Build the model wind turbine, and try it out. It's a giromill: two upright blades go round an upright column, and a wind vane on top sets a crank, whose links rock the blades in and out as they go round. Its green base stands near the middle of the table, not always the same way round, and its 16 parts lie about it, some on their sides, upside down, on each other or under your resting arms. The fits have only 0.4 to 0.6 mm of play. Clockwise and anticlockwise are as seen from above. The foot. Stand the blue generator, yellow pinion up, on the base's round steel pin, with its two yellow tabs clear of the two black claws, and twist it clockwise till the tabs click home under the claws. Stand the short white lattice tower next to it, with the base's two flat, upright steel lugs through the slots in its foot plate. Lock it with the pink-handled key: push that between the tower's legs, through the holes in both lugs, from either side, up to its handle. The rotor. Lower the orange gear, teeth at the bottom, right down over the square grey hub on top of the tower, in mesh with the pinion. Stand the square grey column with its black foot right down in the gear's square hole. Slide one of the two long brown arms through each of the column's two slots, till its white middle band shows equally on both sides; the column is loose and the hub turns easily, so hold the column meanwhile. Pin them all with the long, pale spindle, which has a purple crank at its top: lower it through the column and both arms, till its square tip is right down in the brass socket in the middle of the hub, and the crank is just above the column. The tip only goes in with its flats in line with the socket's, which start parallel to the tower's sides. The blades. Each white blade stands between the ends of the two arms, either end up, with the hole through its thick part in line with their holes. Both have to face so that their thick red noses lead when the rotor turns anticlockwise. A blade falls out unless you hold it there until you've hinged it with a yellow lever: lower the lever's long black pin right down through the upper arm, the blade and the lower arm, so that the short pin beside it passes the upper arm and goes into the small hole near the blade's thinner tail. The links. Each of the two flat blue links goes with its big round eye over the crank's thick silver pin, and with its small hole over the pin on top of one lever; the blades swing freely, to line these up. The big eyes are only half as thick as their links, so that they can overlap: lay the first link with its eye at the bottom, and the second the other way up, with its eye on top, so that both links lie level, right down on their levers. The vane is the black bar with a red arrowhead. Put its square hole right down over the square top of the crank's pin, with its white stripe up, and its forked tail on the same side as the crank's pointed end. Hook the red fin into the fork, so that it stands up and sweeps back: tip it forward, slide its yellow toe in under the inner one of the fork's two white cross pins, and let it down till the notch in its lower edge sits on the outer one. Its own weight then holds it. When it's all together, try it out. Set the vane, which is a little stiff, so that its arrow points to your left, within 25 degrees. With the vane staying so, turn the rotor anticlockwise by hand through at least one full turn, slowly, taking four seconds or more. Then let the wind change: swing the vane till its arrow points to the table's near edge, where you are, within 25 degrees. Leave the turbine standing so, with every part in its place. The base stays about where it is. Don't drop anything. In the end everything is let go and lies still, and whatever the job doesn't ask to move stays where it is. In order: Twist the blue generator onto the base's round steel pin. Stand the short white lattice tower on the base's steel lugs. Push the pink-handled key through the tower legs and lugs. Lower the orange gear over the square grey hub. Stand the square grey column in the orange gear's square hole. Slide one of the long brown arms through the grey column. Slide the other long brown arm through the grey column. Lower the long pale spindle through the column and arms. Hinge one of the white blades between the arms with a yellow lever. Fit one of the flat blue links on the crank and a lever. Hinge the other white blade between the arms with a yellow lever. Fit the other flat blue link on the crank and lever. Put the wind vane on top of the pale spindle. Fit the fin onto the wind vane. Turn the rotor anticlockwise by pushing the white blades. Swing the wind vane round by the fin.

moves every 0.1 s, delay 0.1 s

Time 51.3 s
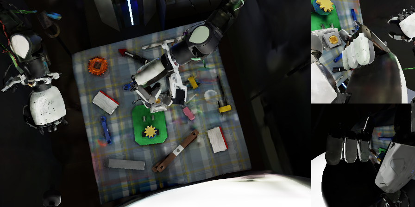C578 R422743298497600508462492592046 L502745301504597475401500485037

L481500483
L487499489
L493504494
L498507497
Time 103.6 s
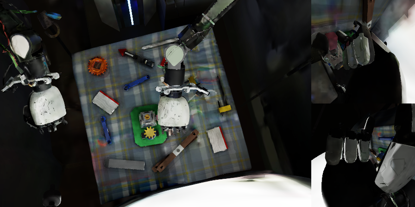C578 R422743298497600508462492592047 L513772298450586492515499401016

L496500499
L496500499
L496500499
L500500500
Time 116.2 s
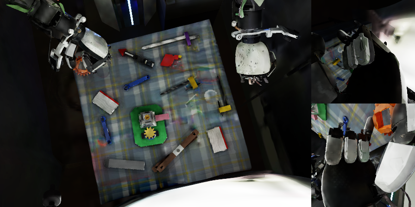C578 R449760336469595501405470511042 L579744332500600508504508400027

R534486475500493493490
R523491484500496495490
R522489483498497495490
R526485480497495495490
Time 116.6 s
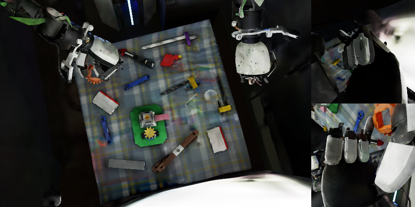C578 R458757330475597501403475505042 L579744332500600508504508400027

R531481475496494494490
R521486481496496495490
R525481478496495494490
R534474472495494493490
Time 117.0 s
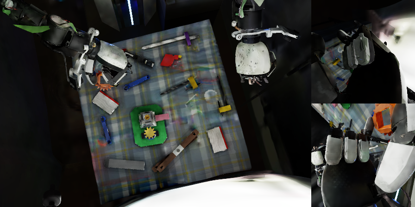C578 R466753324480598497402480500042 L579744332500600508504508400027

R541465463493494491490
R541463463492493491490
R539462464491493492490
R538461464491494492490
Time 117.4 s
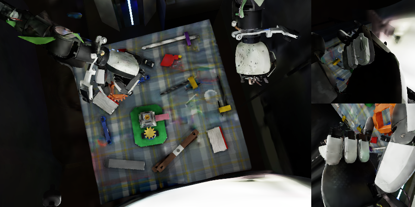C578 R479742312490599490401489493042 L579744332500600508504508400027

R534467468491495492490
R529473471492496493490
R526477474493497494490
R525497479494498496490
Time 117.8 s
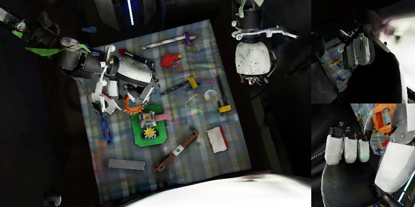C578 R490731301500598480401497486042 L579744332500600508504508400027

R523516484495499497490
R515518491497500498490
R507520497
R503519497
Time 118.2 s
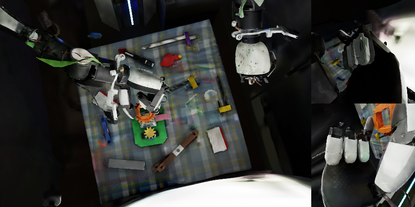C578 R497736297504597476401499483042 L579744332500600508504508400027

R500519496
R499512497
R500509498
R500508497
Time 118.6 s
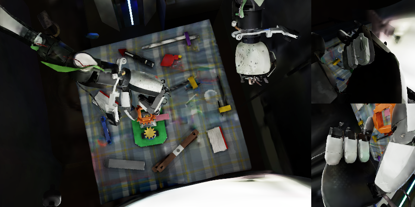C578 R497742297504597476401500484042 L579744332500600508504508400027

R500508496
R500507496
R500506496
R500505496
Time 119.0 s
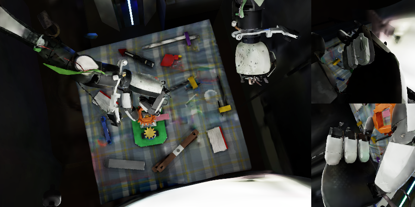C578 R498746296505597476401501484042 L579744332500600508504508400027

R499505496
R499504496
R500501496
R500499496
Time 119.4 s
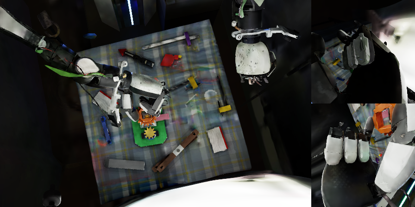C578 R498748296505597476401501484042 L579744332500600508504508400027

R500497496
R499497496
R499496496
R500496496
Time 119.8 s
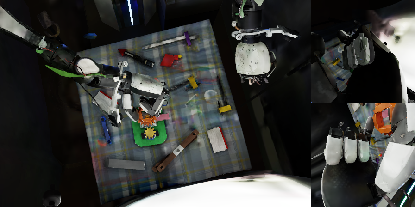C578 R498749296505597476401501484042 L579744332500600508504508400027

R500497497
R500499498
hold
hold
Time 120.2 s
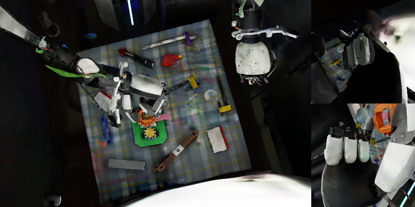C578 R498748296504597475401500485042 L579744332500600508504508400027

hold
R500503500
R501506499501499500490
R501506500
R501507500
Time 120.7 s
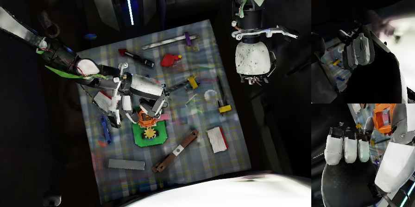C578 R498749295505597474401501485042 L579744332500600508504508400027

R501507501501499499490
R501506501
R500504501
hold
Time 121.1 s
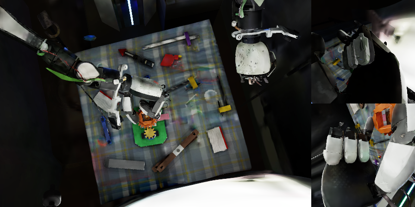C578 R498751295505597475401501484042 L579744332500600508504508400027

hold
hold
R501502502501499500490
R502504503501498500490
R501503502
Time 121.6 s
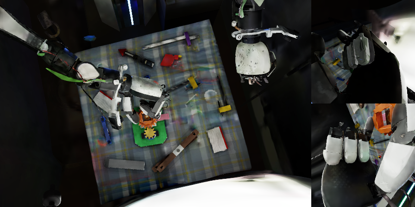C578 R498751295506597475401502483042 L579744332500600508504508400027

R501502501
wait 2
R499500500
R498501500499500500490
hold
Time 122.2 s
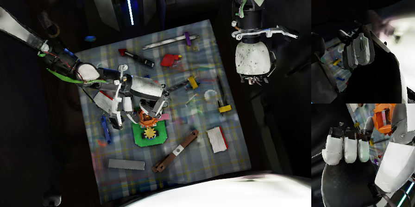C578 R498752295506597475402502482042 L579744332500600508504508400027

hold
hold
hold
R500501500
R499502500
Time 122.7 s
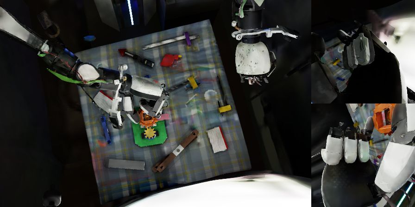C578 R498752296506597475402502482042 L579744332500600508504508400027

R499504499
R499505499
R500505499
R499504499
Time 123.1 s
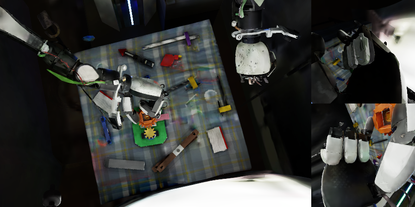C578 R498753296506597475402502482042 L579744332500600508504508400027

R499505500
R499505500
R499504499
R499502499
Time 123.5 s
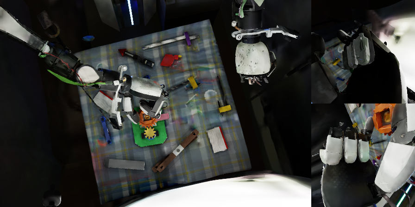C578 R498754296507597475402502482042 L579744332500600508504508400027

R499502499
R499502499
R499502499
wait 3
R499501500500501500514
hold
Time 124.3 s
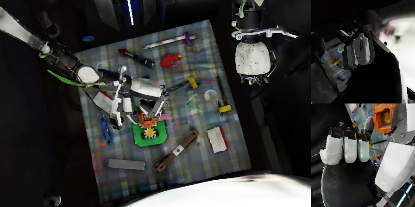C578 R498754295507597475402502482042 L579744332500600508504508400027

hold
R500500500500500500495
R500500501501500500494
hold
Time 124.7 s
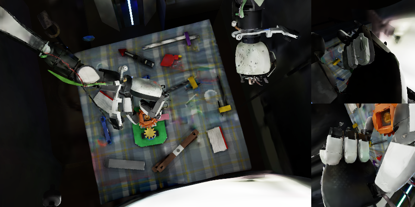C578 R498755295506597475402502482045 L579744332500600508504508400027

hold
hold
hold
R500500500500500500505
R500500500500500500505
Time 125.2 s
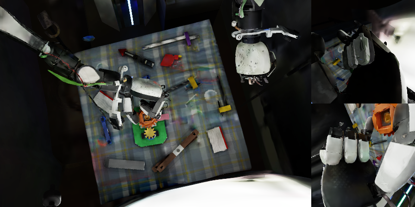C578 R498755295506597475402502482044 L579744332500600508504508400027

hold
hold
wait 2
R500500500500500500515
R500500500500500500515
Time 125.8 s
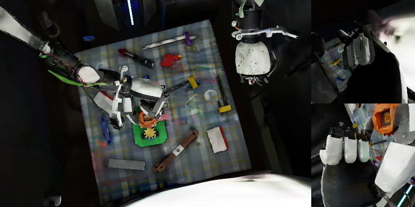C578 R498755295506597475402502482046 L579744332500600508504508400027

R500500500500500500511
R501499500499499500508
R501498500499499500506
R501498499500500500505
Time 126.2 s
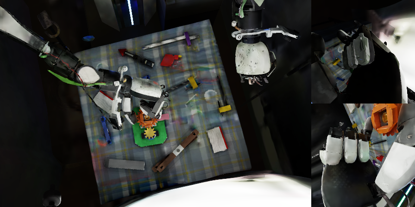C578 R498755296506597476402502482054 L579744332500600508504508400027

hold
hold
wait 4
R499487500
R500474500
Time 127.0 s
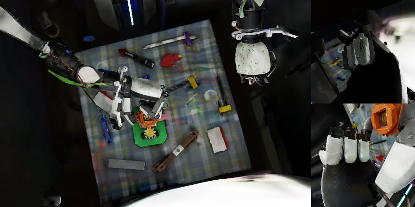C578 R498755296505597478401501483055 L579744332500600508504508400027

R501471493498503498491
R501474486498506497491
R501487477502512496494
R501494470503517494500
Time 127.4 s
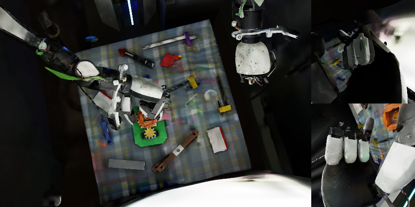C578 R498746292506597478401504491051 L579744332500600508504508400027

R500498466503520494500
R502501470504519494500
R502502473505519494500
R500503474505519494500
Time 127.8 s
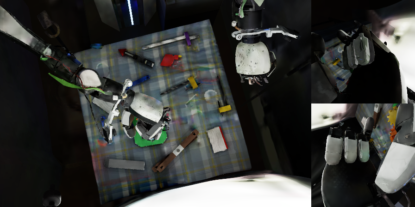C578 R496746279508598481403512519051 L579744332500600508504508400027

R498503474505519494500
R497505477506519494500
R497505478507519496500
R500503488502512496500
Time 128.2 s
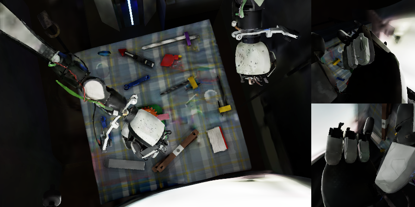C578 R494748269510599486412515545050 L579744332500600508504508400027

R500503490501511495500
R500501492499507497500
R496501486497508500500
R494503487500510499500
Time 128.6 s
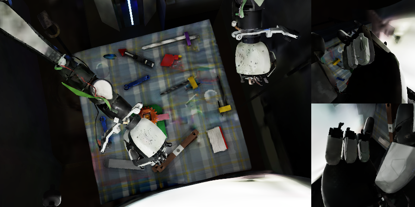C578 R494748265514598487419519556050 L579744332500600508504508400027

R494504489502511498500
R498504495502507498500
R500504497502506498500
R499504496502507498500
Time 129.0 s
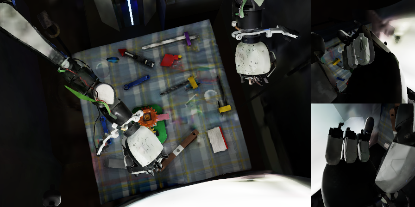C578 R492748262515598487427520565050 L579744332500600508504508400027

R497505495503508498500
R497504496503508498500
R497504496503508498500
R500503498501504499500
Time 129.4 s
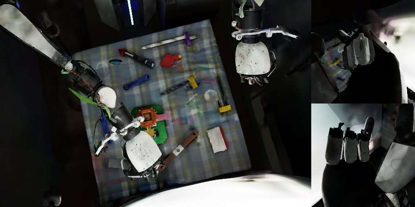C578 R490750260516598490436519574050 L579744332500600508504508400028

R502501500
R502500501
hold
hold
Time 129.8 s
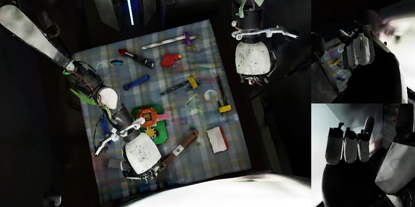C578 R490750259517598489436519575050 L579744332500600508504508400028

R498504498503507498500
R495507495505514496500
R492509494506518496500
R491509495506519496500
R492510497506519496500
